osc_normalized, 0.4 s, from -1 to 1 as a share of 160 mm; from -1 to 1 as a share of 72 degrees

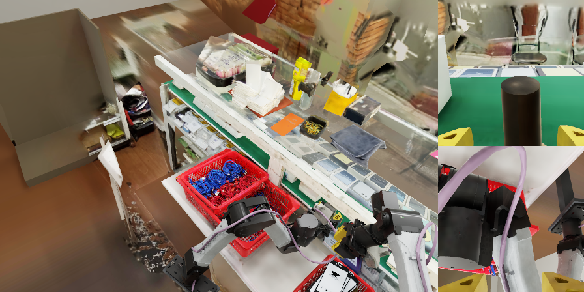R 264 -62 298, -8 56 -82, -98 -19 -3, 31. L 478 5 161, 98 -21 1, -21 -98 0, 48. Camera -323 -65 1126, 58 44 -68, 60 -80 0

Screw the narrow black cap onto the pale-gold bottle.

[0.000, 0.000, 0.000, 0.000, 0.000, 0.000, 0.32, -0.123, 0.034, 0.043, -0.002, -0.002, -0.001, -0.03]
